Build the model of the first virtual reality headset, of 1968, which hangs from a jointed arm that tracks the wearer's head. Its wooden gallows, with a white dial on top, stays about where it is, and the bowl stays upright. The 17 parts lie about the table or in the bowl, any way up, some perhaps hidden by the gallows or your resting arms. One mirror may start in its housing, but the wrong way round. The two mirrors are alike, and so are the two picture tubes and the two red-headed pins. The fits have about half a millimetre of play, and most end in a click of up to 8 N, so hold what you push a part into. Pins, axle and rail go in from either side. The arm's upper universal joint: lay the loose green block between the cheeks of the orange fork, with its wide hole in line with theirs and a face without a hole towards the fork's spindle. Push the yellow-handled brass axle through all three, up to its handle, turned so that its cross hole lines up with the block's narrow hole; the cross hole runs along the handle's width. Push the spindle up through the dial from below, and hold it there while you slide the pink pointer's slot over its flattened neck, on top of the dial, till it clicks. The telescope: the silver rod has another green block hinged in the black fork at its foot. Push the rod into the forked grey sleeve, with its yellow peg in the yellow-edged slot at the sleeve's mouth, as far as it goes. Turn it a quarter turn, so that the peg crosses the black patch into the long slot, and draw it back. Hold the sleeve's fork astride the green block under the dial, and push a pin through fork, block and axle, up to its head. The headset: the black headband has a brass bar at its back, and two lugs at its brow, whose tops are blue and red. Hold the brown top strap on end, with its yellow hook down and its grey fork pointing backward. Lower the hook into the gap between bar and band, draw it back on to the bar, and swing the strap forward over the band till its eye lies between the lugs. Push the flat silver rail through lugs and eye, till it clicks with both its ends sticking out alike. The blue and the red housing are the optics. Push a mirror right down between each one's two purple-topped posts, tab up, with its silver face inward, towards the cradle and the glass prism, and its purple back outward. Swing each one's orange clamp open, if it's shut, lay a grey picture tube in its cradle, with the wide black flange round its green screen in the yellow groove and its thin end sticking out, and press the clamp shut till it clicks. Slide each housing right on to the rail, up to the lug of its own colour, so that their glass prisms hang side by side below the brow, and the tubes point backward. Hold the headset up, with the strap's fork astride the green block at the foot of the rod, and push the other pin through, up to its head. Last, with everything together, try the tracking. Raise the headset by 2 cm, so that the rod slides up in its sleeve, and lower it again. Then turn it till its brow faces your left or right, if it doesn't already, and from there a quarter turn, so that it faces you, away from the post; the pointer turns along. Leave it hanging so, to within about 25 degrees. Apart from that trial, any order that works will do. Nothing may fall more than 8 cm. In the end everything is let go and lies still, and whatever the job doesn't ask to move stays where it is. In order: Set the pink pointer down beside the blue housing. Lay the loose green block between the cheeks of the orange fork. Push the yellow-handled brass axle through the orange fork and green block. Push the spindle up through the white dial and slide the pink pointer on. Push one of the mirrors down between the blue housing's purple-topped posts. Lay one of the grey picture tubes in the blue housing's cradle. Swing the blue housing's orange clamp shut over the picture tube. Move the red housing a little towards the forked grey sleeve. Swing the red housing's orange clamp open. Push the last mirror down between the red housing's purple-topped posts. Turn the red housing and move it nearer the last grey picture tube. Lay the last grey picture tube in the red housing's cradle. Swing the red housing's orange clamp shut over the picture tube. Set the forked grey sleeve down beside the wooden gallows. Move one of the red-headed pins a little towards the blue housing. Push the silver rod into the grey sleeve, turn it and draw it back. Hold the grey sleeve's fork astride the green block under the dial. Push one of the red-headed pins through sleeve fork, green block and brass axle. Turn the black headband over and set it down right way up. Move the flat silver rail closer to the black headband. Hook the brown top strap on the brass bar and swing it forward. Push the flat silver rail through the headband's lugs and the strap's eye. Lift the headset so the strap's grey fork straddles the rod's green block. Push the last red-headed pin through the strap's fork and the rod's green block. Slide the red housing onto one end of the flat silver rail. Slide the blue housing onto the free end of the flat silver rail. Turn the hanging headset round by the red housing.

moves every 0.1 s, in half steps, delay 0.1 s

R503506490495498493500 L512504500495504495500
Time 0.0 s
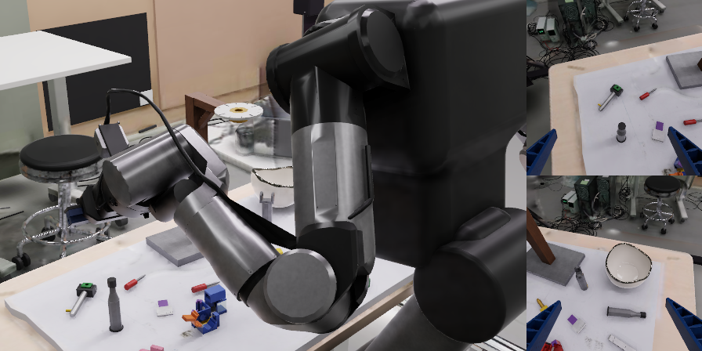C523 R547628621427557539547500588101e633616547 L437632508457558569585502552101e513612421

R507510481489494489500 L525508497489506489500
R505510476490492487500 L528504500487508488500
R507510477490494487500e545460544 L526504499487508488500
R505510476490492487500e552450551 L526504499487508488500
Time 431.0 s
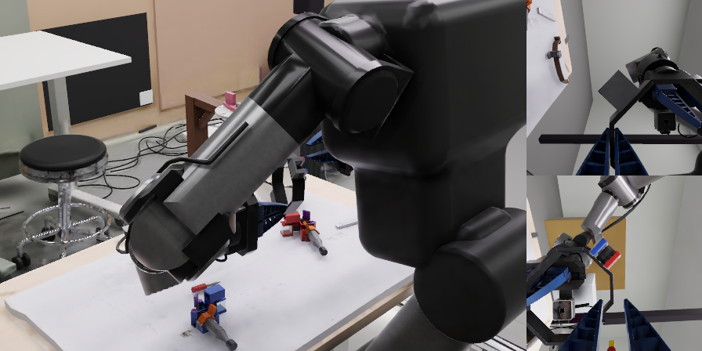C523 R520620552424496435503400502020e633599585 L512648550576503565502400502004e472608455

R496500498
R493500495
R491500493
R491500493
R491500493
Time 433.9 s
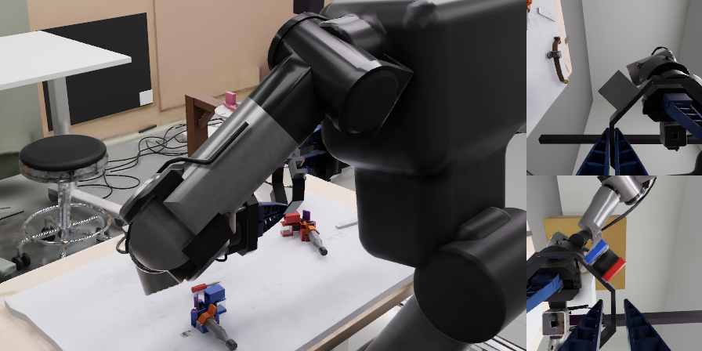C523 R510620546424496435503400502020e627604585 L512648550576503565502400502004e472608455

hold
R500500498500500500480
R500500498500500500480
R500500498500500500492
hold
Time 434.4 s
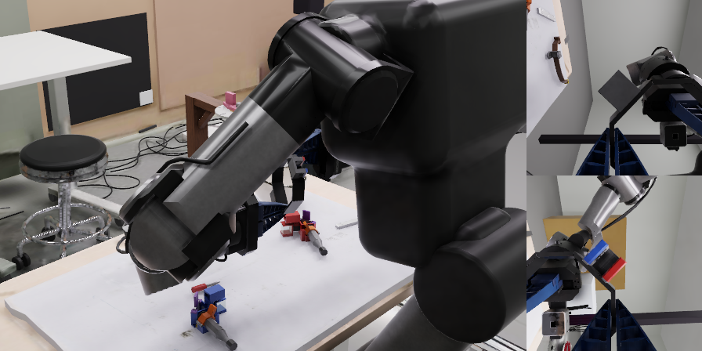C523 R510620545424496435503400502004e627604585 L512648550576503565502400502004e472608455

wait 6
L500500500500500500514
L500500500500500500510
L500500500500500500507
hold
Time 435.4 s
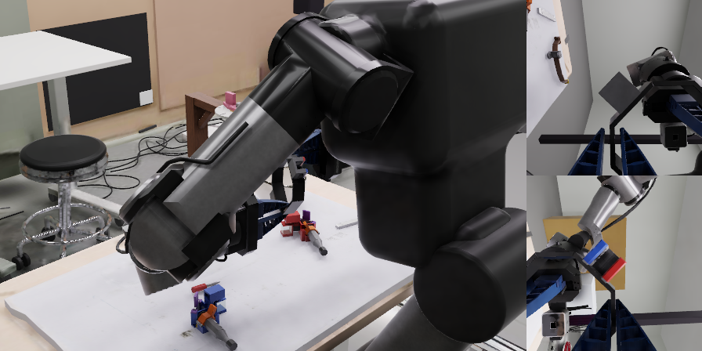C523 R510620545424496435503400502004e627604585 L512648550576503565503400502014e472608455

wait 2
L493500495
L487500490
L483502488
L485502488
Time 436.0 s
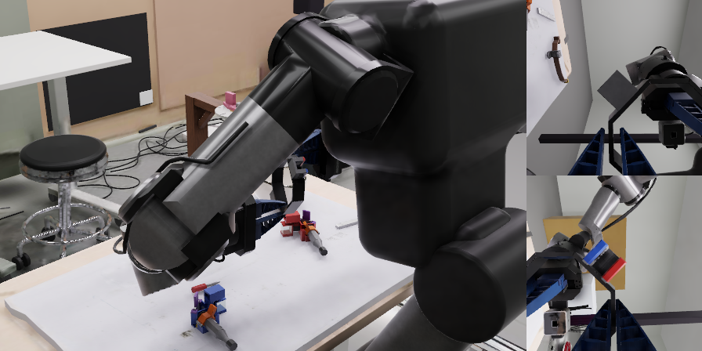C523 R510620545424496435503400502004e627604585 L510647549577503564502400502014e471608455

L487502488
L487502488
L489502491
L489502491
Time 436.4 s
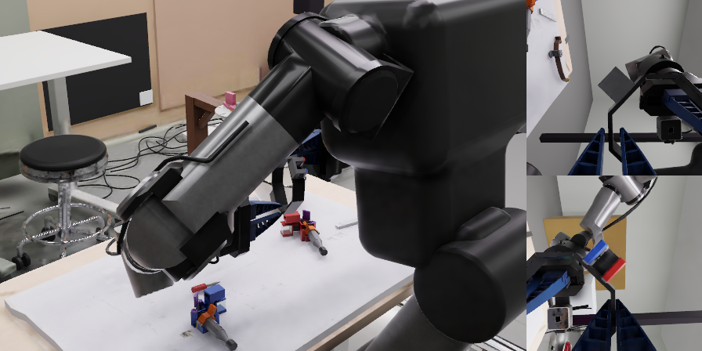C523 R510620545424496435503400502004e627604585 L508647547577503564503400501014e471607454

L491502491
L491504491
L491502491
L491502491
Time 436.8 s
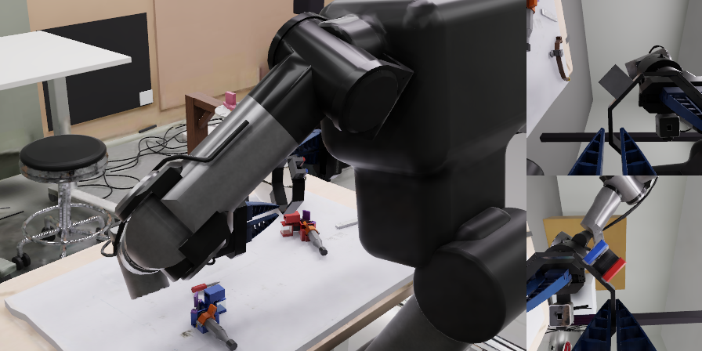C523 R510620545424496435503400502004e627604585 L506647545577503564503400501014e470607453

L491502491
L491504491
L489504493
L491502493
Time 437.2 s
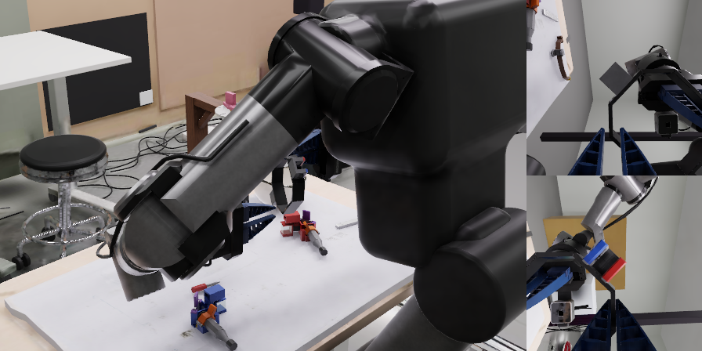C523 R510620545424496435503400502004e627604585 L505647544577503564502400502014e470606453

L491502493
L493502493
L495502495
L496502498e492492497
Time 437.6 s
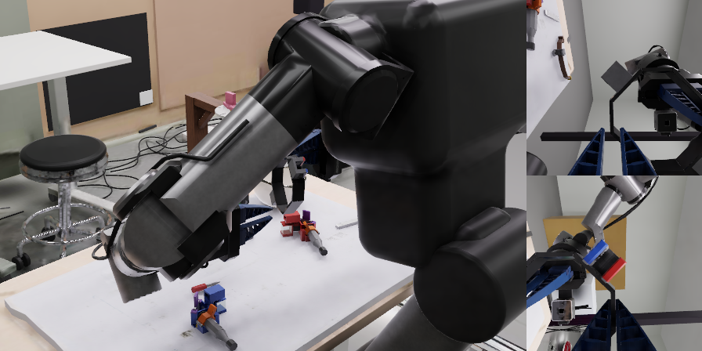C523 R510620545424496435503400502004e627604585 L504647543576503564503400502014e470606453

L498502498e494492497
L501504496
hold
hold
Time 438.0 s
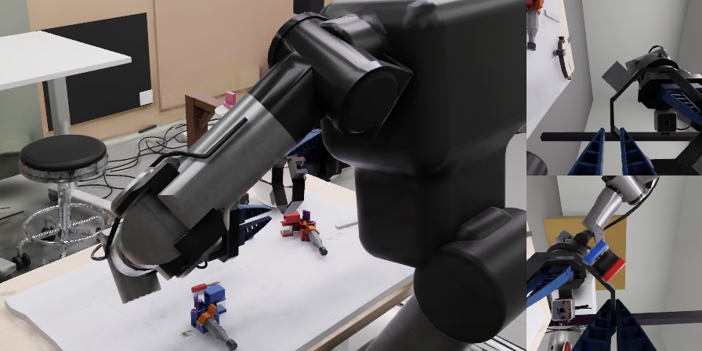C523 R510620545424496435503400502004e627604585 L503647543576503565502400502014e469605453

hold
hold
Re500500498
R500502498498500498497e500502498
R502506496497498496497e500502498
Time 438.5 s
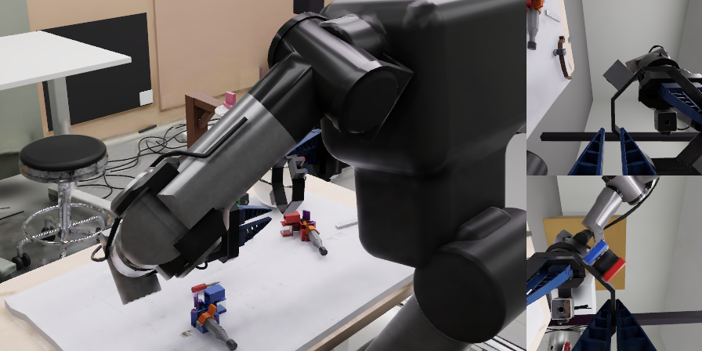C523 R510620545424497435503400502004e627604585 L504647543576503565502400502014e469605453

R503510494497498494497e500502500
R503512492497496492497e500502498
R505516489495496489497e498502498
R505516489494496487497e500502498
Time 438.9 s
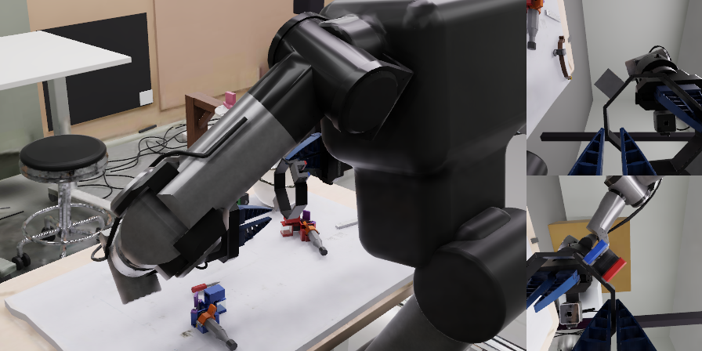C523 R511622544425499434497400505004e627604584 L504647543576503565502400502014e469605453

R508522487494494483497e500502498
R508524483494494483497e499504496
R508524485494496481497e499504496
R510526485493496479497e501504496
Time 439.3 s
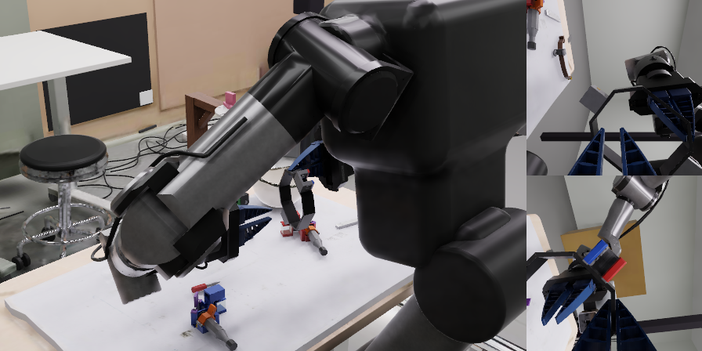C523 R512628541428506431483402509004e626605584 L504647543576503565502400502014e469605453

R510528485493496477497e499504496
R510534485493496475497e497506496
R512534487493496475497e497506496
R511538489493498473497e497506496
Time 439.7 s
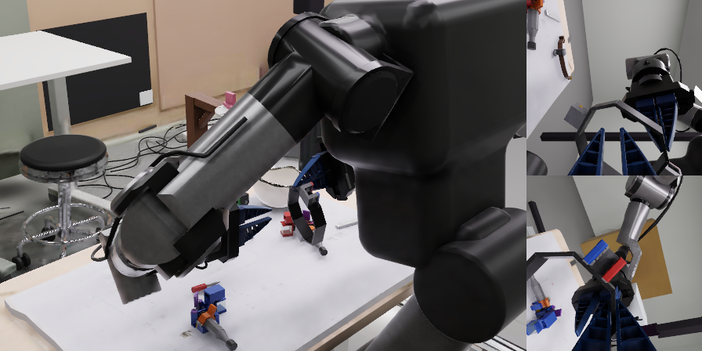C523 R515634538432515428466407513004e626606583 L504647543576503565502400502014e469605453

R511540491494500471497e499506494
R513542492492500469497e497506494
R513544494492502467497e497506494
R512546498494504465497e497506494
